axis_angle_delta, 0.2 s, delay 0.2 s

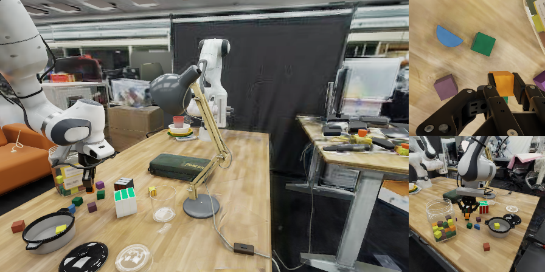R 531 247 62, -3 23 -97, 69 71 14, 26. Camera 144 -467 493, 84 46 -30, 48 -88 2

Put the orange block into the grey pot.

position: -0.1 0.0 0.2; rotation: -0.69 0.40 0.60 0.3; gripper: 0.0
